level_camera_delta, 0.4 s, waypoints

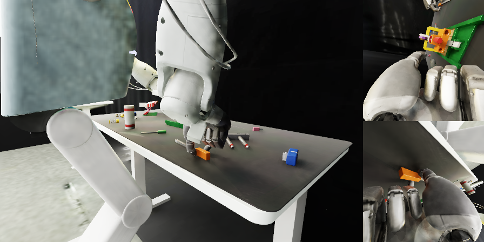R 53 189 510, -13 95 27, -88 1 -47, 24, tips -36 -79 201, -32 -108 200, -18 -75 101, 2 -78 93, 20 -85 82. L 4 90 1003, 28 10 -96, 46 86 22, 20, tips -44 86 194, -44 113 194, -21 77 100, 0 79 94, 18 86 83. Camera 200, 0 19 98, 100 0 0

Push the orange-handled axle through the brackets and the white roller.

R501502500501500500493t501498499i501502499r500500500 L500500500500500500502i500500500
